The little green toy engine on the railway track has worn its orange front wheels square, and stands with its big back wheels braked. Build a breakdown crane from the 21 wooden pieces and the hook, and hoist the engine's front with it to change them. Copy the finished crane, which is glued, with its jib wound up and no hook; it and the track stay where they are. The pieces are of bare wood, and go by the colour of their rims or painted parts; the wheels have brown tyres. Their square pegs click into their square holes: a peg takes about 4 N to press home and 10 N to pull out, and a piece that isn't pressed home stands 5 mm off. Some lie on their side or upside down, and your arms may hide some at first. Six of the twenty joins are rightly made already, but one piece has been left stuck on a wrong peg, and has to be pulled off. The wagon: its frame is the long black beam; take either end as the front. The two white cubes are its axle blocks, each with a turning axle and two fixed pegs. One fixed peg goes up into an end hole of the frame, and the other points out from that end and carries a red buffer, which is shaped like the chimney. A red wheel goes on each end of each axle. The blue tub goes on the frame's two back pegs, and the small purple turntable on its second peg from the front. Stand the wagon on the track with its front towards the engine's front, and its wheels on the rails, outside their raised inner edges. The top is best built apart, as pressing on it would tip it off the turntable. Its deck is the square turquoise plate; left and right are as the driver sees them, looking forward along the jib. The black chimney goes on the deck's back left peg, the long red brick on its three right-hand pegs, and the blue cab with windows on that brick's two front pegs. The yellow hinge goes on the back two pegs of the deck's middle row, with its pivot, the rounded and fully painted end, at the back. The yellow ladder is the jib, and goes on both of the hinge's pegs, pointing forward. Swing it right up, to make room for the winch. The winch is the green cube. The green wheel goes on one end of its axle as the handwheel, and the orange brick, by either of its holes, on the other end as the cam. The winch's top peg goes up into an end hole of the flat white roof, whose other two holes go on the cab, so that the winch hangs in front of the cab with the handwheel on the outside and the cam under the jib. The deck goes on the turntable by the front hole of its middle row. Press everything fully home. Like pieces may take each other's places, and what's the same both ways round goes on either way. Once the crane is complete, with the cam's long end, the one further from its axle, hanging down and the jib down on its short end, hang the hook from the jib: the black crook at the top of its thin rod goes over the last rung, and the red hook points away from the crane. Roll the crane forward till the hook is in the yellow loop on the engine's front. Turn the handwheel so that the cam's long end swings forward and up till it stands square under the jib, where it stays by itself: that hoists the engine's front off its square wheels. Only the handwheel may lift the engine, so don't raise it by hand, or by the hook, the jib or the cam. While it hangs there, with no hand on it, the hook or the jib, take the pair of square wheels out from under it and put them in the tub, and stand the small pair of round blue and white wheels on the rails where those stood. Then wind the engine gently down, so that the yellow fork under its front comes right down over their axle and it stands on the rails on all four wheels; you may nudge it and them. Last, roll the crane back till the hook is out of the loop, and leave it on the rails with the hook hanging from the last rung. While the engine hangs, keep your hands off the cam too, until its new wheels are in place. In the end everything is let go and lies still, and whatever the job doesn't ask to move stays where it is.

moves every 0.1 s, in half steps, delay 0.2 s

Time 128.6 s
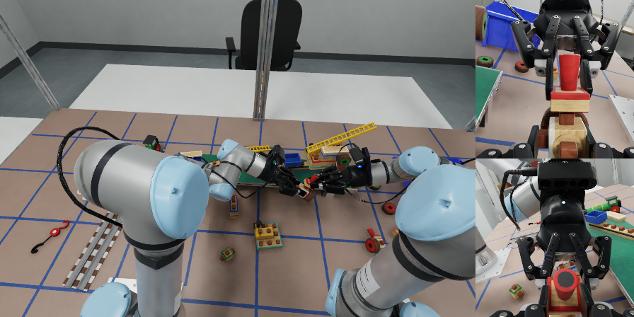C548 R561672373405531503512529595031 L559682371588543478490471405043

L502494500
L500496500
L500496500
L500496502
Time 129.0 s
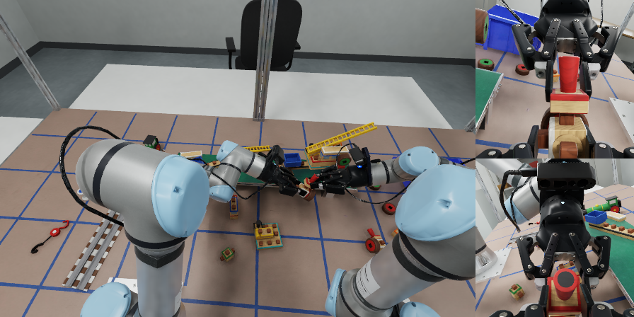C548 R561672373405531503512529595031 L559682372588541479491471405043

L502498502
hold
L504498502
L504498500
hold
L502498498
L500498500
L498498500
